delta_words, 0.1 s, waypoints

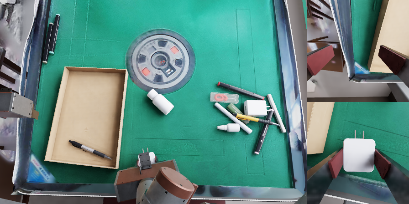R -35 720 -7, -6 94 34, 98 -1 20, 48. L -395 653 125, -1 100 0, 100 1 -3, 84. Camera 763, -2 97 24, 100 2 0

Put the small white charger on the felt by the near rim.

R left 1 near 3 tipaway 0 close 43 L right 0 tipaway 0
